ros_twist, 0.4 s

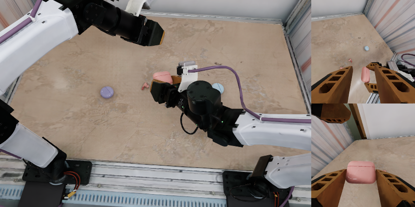R 253 -4 175, 77 58 -26, 48 -80 -36, 60. L 319 32 284, 32 -69 -65, -60 -68 43, 41. Camera -125 8 716, 48 1 -87, 6 -100 2

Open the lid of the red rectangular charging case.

right_twist: {linear: {x: 0.016, y: -0.069, z: 0.060}, angular: {x: 0.17, y: -0.39, z: 0.13}}
right_gripper: {position: 0.056}
left_twist: {linear: {x: -0.008, y: -0.072, z: 0.075}, angular: {x: -0.12, y: 0.10, z: 0.04}}
left_gripper: {position: 0.038}
